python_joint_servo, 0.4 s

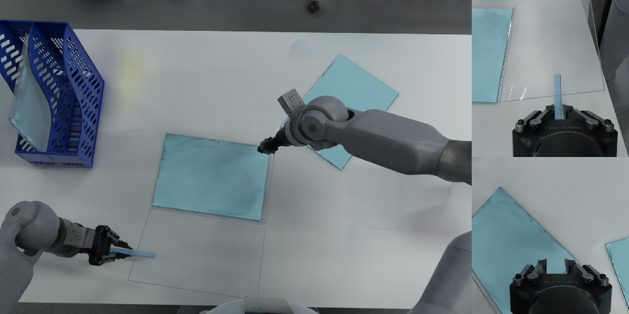R joints 22 60 -86 90 119 -41 15, 488 -15 75, 10 37 -92, 61 -76 -24, 31. L joints 137 -20 -70 -117 -8 -1 66, 204 317 66, -5 -48 -88, -99 10 0, 15. Camera 94 48 1249, 30 1 -96, 3 -100 0
right.servo_j([0.380, 1.051, -1.495, 1.570, 2.084, -0.711, 0.257])
right.gripper.move(0.031)
left.servo_j([2.386, -0.357, -1.223, -2.036, -0.141, -0.018, 1.147])
left.gripper.move(0.015)

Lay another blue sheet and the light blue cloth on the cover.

right.servo_j([0.565, 1.072, -1.722, 1.570, 1.912, -0.717, 0.060])
right.gripper.move(0.032)
left.gripper.move(0.000)
